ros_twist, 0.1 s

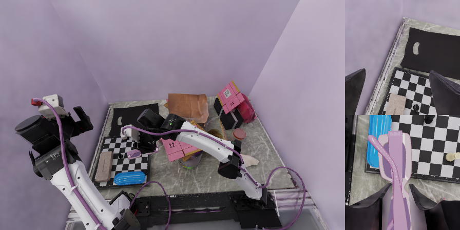R 206 218 222, -8 72 -69, 99 13 2, 24. L 269 460 386, 93 28 -26, 29 -96 0, 88. Camera -82 72 826, 63 -1 -78, -5 -100 -3

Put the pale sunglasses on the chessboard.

right_twist: {linear: {x: 0.015, y: 0.081, z: -0.096}, angular: {x: 0.04, y: 0.01, z: 0.04}}
right_gripper: {position: 0.018}
left_twist: {linear: {x: 0.000, y: 0.000, z: 0.000}, angular: {x: 0.00, y: 0.00, z: 0.00}}
left_gripper: {position: 0.088}
